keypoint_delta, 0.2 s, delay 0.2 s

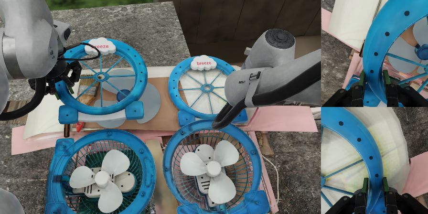R 273 816 523, -2 99 15, 95 7 -30, 24. L -277 666 449, -4 100 2, 87 3 49, 31. Camera 892, 0 86 51, 100 0 0

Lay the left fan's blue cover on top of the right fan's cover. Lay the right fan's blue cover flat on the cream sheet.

R500507504521501491475498506 L500500500473499485527501515
